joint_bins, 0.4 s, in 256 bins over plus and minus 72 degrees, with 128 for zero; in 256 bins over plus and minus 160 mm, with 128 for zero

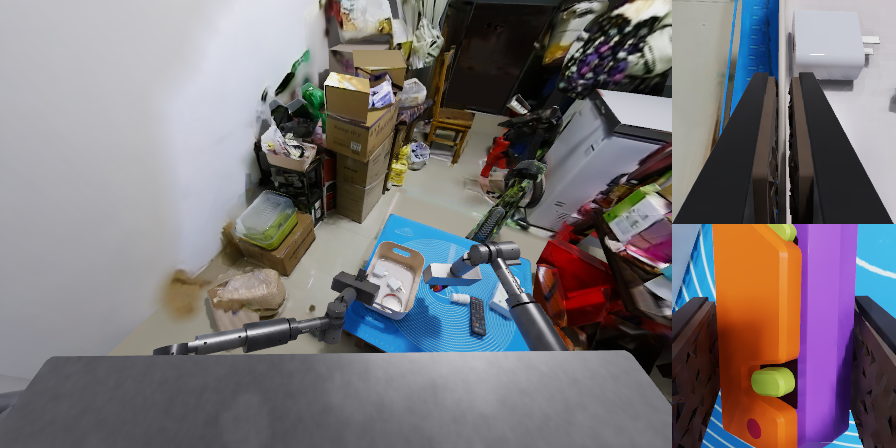R joints 98 -103 -79 -88 9 82 8, 471 -369 132, 20 -2 -98, -7 -100 0, 33. L joints 57 127 -39 -37 45 35 -87, 520 -111 107, 67 -38 -64, -45 -89 7, 2. Torso joints 128. Base. Camera 84 1 912, 66 0 -75, -1 -100 -1

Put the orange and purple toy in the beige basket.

160 111 139 150 93 136 189 0 128 128 128 128 128 128 128 0 128 128 128 128
